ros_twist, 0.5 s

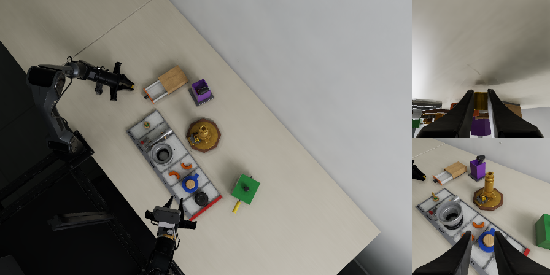R 211 -135 258, 63 52 -57, 63 -78 0, 25. L 331 389 20, 51 -45 -73, 67 74 2, 16. Camera 278 -204 1387, 12 16 -98, 79 -61 0

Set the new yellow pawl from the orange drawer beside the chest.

right_twist: {linear: {x: 0.000, y: 0.000, z: 0.000}, angular: {x: 0.00, y: 0.00, z: 0.00}}
right_gripper: {position: 0.026}
left_twist: {linear: {x: -0.001, y: -0.001, z: -0.006}, angular: {x: 0.00, y: 0.01, z: 0.01}}
left_gripper: {position: 0.012}
